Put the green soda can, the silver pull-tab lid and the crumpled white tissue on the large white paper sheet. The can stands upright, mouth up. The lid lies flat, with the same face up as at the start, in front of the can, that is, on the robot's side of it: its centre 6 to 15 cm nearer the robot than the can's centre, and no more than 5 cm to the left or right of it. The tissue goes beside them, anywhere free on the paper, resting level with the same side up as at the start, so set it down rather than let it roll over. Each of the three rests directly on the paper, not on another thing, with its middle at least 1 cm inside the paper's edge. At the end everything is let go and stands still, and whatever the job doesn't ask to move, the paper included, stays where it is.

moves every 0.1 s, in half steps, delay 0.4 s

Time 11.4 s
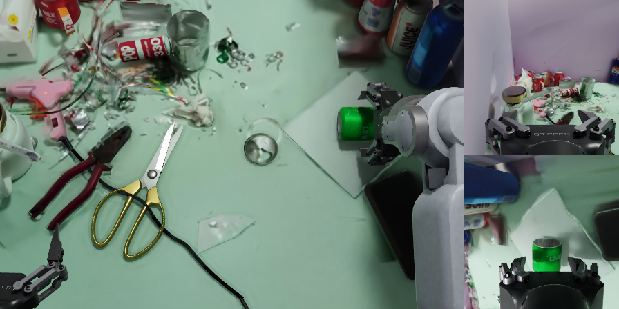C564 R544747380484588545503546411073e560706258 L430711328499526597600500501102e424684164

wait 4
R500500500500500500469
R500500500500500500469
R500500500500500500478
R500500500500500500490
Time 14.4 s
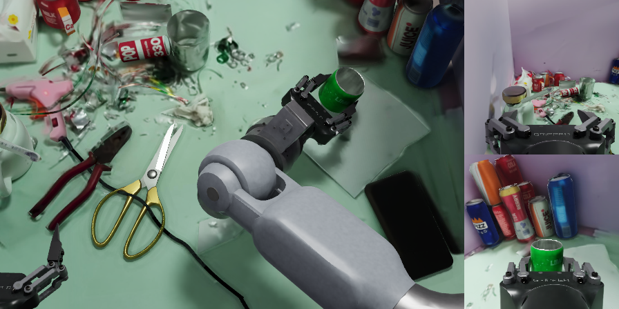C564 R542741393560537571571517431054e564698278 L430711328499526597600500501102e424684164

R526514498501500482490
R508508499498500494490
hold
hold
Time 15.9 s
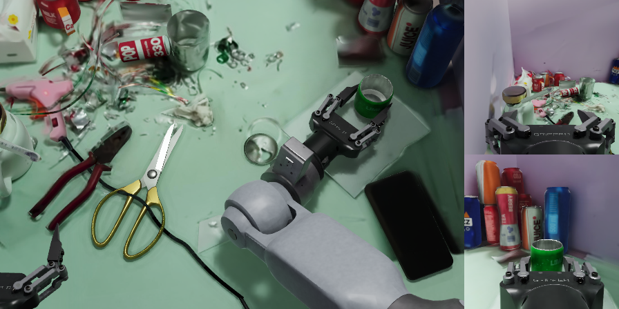C564 R554747395565514574575499434054e562699277 L430711328499526597600500501102e424684164

R504502498
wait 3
R500500500500500500527
R500500500500500500527
R489492487500500500521
R478486474500500500505 Le484494501
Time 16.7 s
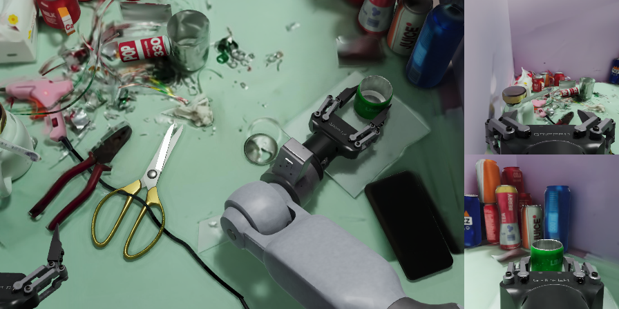C564 R554748394565515574575499434054e561699276 L430711328499526597600500501102e424684164

R456476446 L517508519498502500500e478512522
R444468423500498502500e499526442 L535518537494506500500
R447468407498496506500e499536408 L557526563492510499500
R464474395493498509500 L570532580490512501500
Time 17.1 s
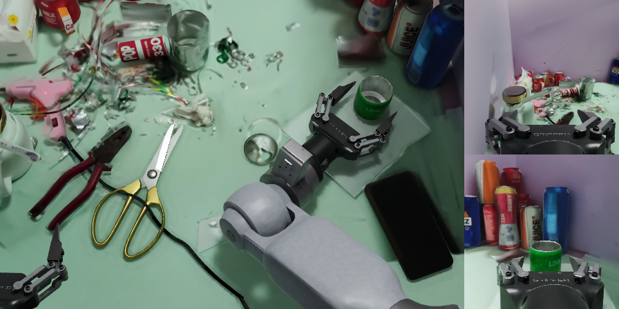C564 R553747393566515574575499433080e562700274 L430710329499526597600500501102e423685165

R481474390493496509500 L575536586488512499500
R489472389493496509500e512522375 L574536584488512499500
R513468391491490509500e541510369 L576540584488514501500e487540615
R511480437495492510500e544500431 L544524550494508502500e482518571
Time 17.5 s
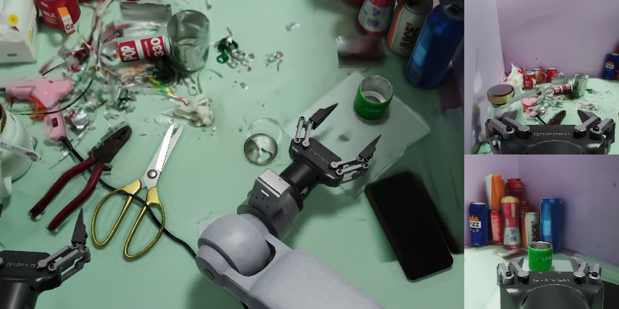C564 R545740377565516575576498435080e563705262 L439715338504531595600500495102e421691175

R523472440498490506500 L542526550494508502500
R534458430496480506500 L561538565488512501500
R549456416491472507500 L576536582488514501500
R543458435494476506500e590454401 L559534563490510501500e490506598
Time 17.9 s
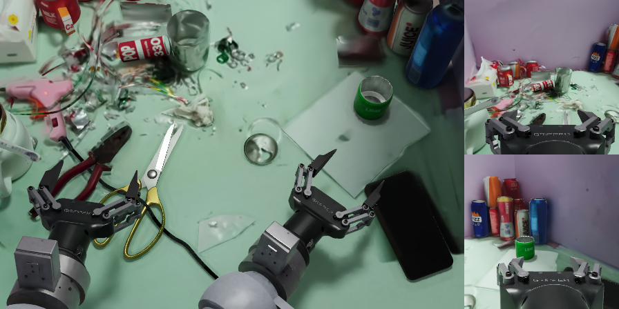C564 R544735357560523577579498439080e569708239 L454721354513538592599499487102e421702198

R534464453498484504500e552460406 L544530548492508503500e480498577
R519484469498494504500 L516520523496504504500
R509492491 L503508508
L498506500
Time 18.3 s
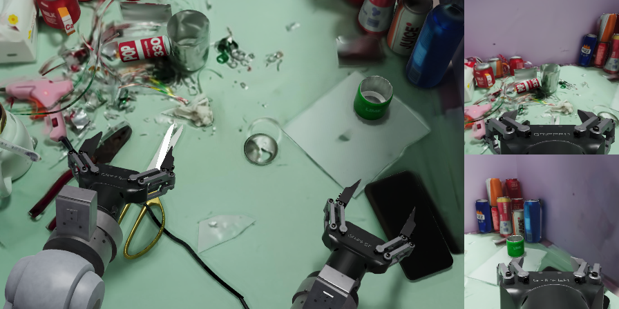C564 R551728343547528583587499451080e587702226 L466727367520544588598498479102e422705214

hold
hold
hold
hold
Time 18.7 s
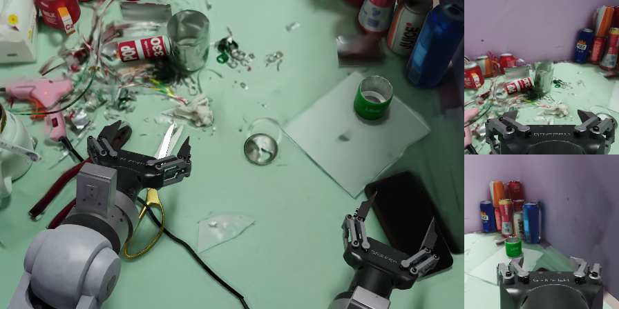C564 R555725338543530585590499456080e593698216 L470730371521546586597499476102e420705223

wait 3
L502500502e502500504
L505500510500504502500e501500512
L512498523502510502500e500500524
L518498532504514504500e501498534
L519502540504518504500e501498542
L523504542502522504500e502496550
L521506544500524506500e502492556
L518508546499526508500e501490562
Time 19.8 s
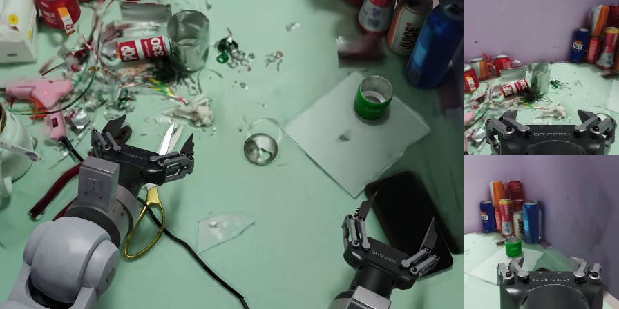C564 R555725338543530585590499456080e593698216 L472730374525546585596500472102e420705226

L517512541499530510500e501486566
L513518535495530510500e501482568
L508520529491530509500e501480568
L504518522489530511500e501476568
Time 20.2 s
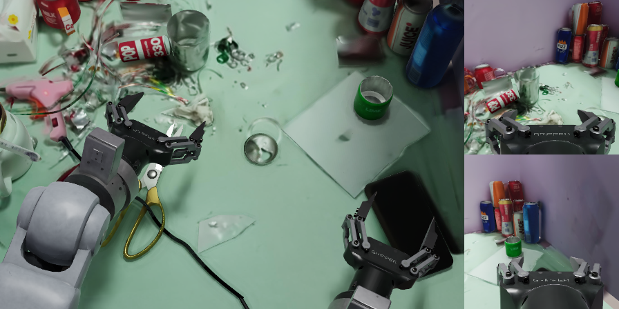C564 R555725338543530585590499456080e593698216 L478731381538546580589505455102e420703236

L499520514487528511500e501474566
L496518506487528509500e501472562
L488518497485526509500e501472558
L482516495483524509500e502472554
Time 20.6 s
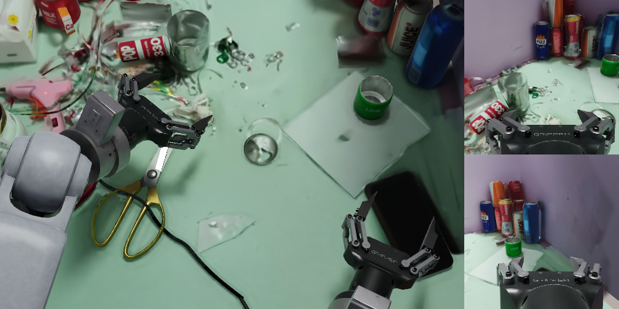C564 R555725338543530585590500456080e593698216 L482734387552552567576509435102e420700249

L485510491483520507500e502472550
L483508489485516507500e501474540
L485506487488514505500e501480532
L489502491490510503500e502484524
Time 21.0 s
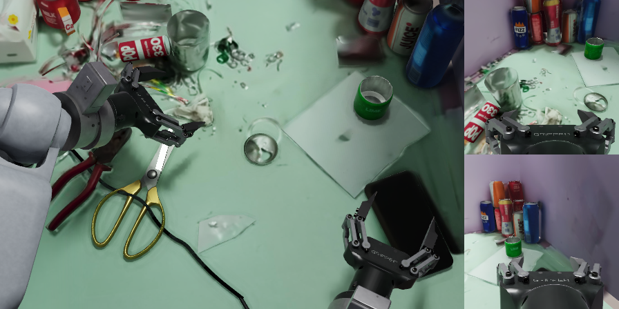C564 R555725338543530585590500456080e593698216 L481738386560563550560507420102e420694261

L492500495494506502500e503490516
Le502496506
hold
L502496502
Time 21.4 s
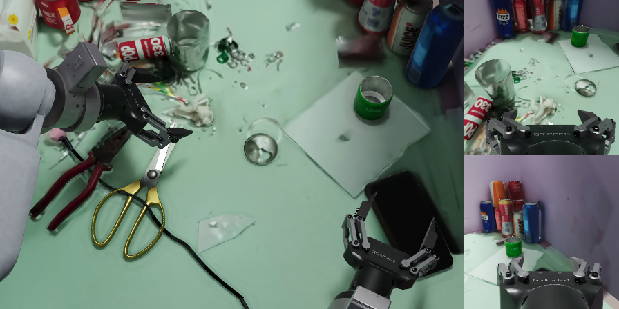C564 R555725338543530585590500456080e593698216 L478739384562570536549501413102e420690269

L502496502
L502496502
hold
hold
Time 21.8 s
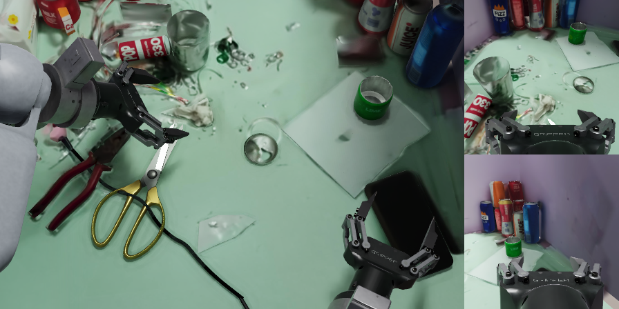C564 R555725338543530585590500456080e593698216 L477740383562571533548500412102e420689271

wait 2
L510516505500498502460
L519532508498498502460
L529546510498498502470
L529552512498498504489
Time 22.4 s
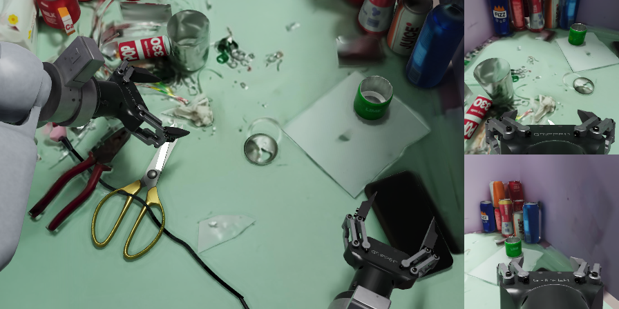C564 R555725338543530585590500456080e593698216 L477739383563571533548499412102e420689271

L527546508e513492517
L521538508e505490516
L509530507498500504500
L508522503
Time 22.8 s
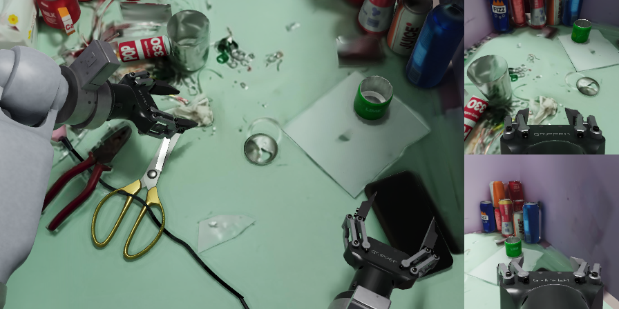C564 R555725338543530585590500456080e593698216 L481745386561571534549500413063e424689272

L506510502500498502460
L500506500500498502460
L500504498500500500462
L500504496500500500480
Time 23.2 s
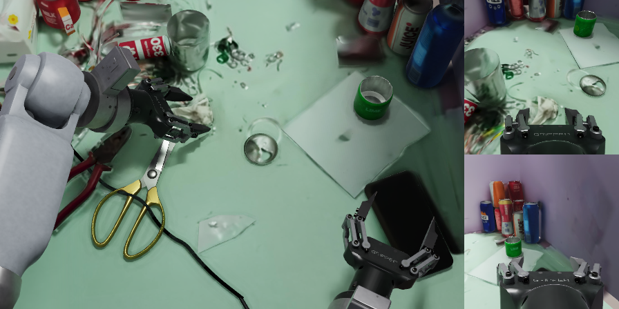C564 R555725338543530585590500456080e593698216 L485752387560573533549499413062e426687275

L500506496500500500485
L498506496498500502486
L498508496498500502486
L498508496
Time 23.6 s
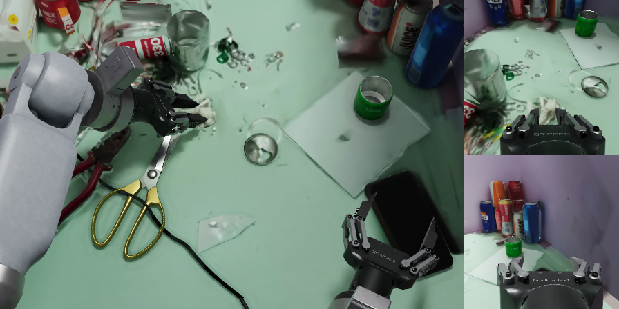C564 R555725338542530585590500456080e593698216 L486752388560573534549500413028e427687276

L498508496
L498488498
L498470498
L500454500
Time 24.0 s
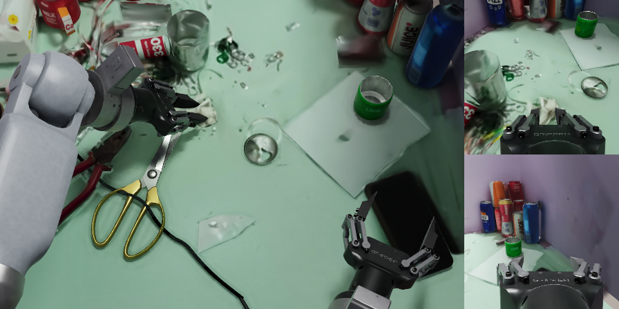C564 R555725338542530585590500456080e593698216 L486751388560573534549500413027e427687275

L504446504e474488502
L504462504e478490504
L499480508
L504492504
L504492504
